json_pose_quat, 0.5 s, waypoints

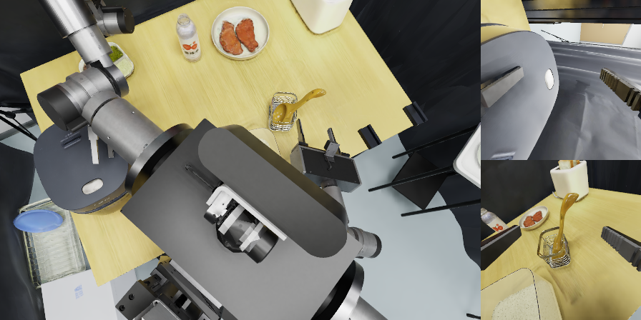R 326 16 214, 68 62 -40, 50 -79 -35, 91. L -81 370 258, -70 -60 -37, -24 -30 93, 91. Camera -1 0 973, 17 14 -97, 64 -77 0
{"right": {"position": [0.326, 0.016, 0.214], "rotation": [0.294, -0.825, -0.142, -0.461], "gripper": 0.091}, "left": {"position": [-0.081, 0.370, 0.258], "rotation": [0.501, 0.764, -0.319, -0.251], "gripper": 0.091}}

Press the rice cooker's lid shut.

{"right": {"position": [0.327, 0.016, 0.210], "rotation": [0.294, -0.828, -0.141, -0.457], "gripper": 0.092}, "left": {"position": [-0.081, 0.373, 0.274], "rotation": [0.495, 0.767, -0.318, -0.256], "gripper": 0.092}}
